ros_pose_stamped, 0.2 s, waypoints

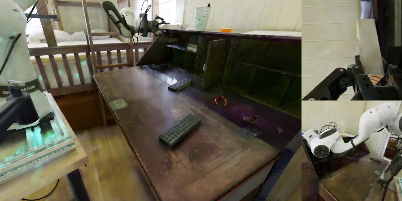R 869 125 262, 80 -60 -1, 0 2 -100, 32. Camera 38 -672 288, 57 67 -47, 76 -65 0
pose: {position: {x: 0.8690, y: 0.1247, z: 0.2624}, orientation: {x: -0.312, y: 0.638, z: -0.627, w: 0.319}}
gripper: {position: 0.0323}

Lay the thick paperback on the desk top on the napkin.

pose: {position: {x: 0.8765, y: 0.1265, z: 0.2602}, orientation: {x: -0.328, y: 0.628, z: -0.627, w: 0.325}}
gripper: {position: 0.0000}
